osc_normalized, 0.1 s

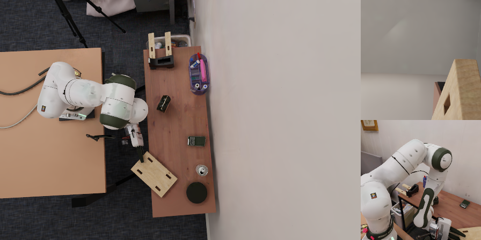R 300 -346 11, 18 -98 -1, 0 1 -100, 40. Camera 510 -334 1456, 2 14 -99, 100 -9 1

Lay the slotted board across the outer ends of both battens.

[-0.003, 0.000, 0.009, -0.002, 0.000, -0.006, 1.00]
